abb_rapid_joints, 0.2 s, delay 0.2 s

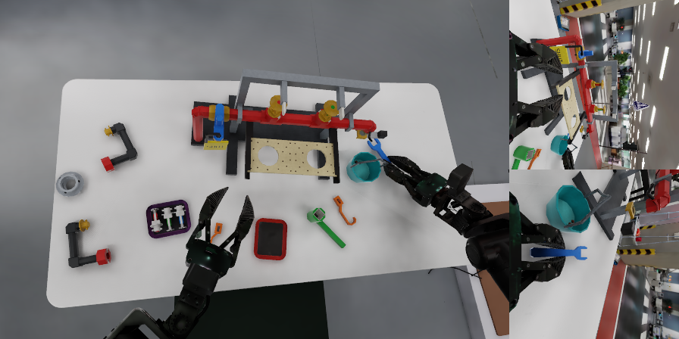R joints -7 -53 25 -78 -44 3 22, 528 -368 29, 75 41 -51, 48 -88 0, 15. L joints 24 53 -18 -137 34 5 18, 414 117 214, 88 -45 -17, -45 -89 0, 42. Camera 306 191 850, 24 -17 -95, -7 -98 16
T_ROB_R: MoveAbsJ [-7.3,-53.0,25.2,-77.8,-43.5,3.1,22.1], vmax, fine, tool0;
T_ROB_R: g_MoveTo 14.5;
T_ROB_L: MoveAbsJ [23.8,52.5,-17.5,-136.6,34.0,5.3,18.2], vmax, fine, tool0;
T_ROB_L: g_MoveTo 41.8;

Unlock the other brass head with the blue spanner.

T_ROB_R: MoveAbsJ [-5.9,-55.4,23.8,-81.5,-45.3,4.6,20.9], vmax, fine, tool0;
T_ROB_R: g_MoveTo 0.0;
T_ROB_L: g_MoveTo 42.5;
